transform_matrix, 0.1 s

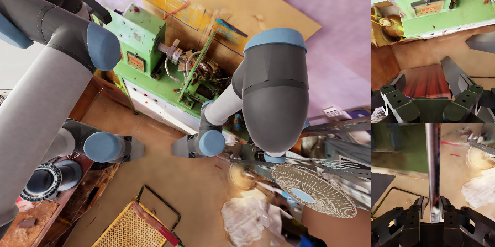R -3 -565 75, -29 10 -95, -34 -94 1, 25. L 332 234 318, 2 -2 -100, -65 -76 0, 85. Camera -33 26 828, 20 -21 -96, -4 -98 20
right matrix: 0.895 -0.337 -0.290 -0.003 -0.323 -0.941 0.098 -0.565 -0.306 0.006 -0.952 0.075; gripper: 0.025
left matrix: 0.762 -0.647 0.020 0.332 -0.647 -0.763 -0.016 0.234 0.026 -0.001 -1.000 0.318; gripper: 0.085

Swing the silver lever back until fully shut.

right matrix: 0.799 -0.543 -0.259 0.018 -0.515 -0.840 0.170 -0.525 -0.310 -0.003 -0.951 0.074
